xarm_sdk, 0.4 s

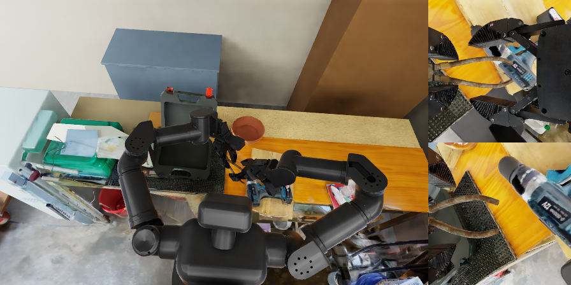R 387 -64 159, 37 45 -81, -77 63 0, 78. L 414 -30 169, -27 -31 -91, -77 64 1, 35. Camera -128 35 1239, 52 2 -85, 7 -100 2
right.set_servo_cartesian([386.7, -63.7, 158.9, -179.7, 35.8, -129.0])
right.set_gripper_position(632)
left.set_servo_cartesian([414.4, -29.8, 168.7, 179.6, -24.3, -129.6])
left.set_gripper_position(282)

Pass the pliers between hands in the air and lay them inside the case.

right.set_servo_cartesian([380.7, -70.5, 172.4, -179.7, 35.8, -129.1])
right.set_gripper_position(633)
left.set_servo_cartesian([414.2, -29.7, 168.7, 179.6, -24.3, -129.6])
left.set_gripper_position(0)
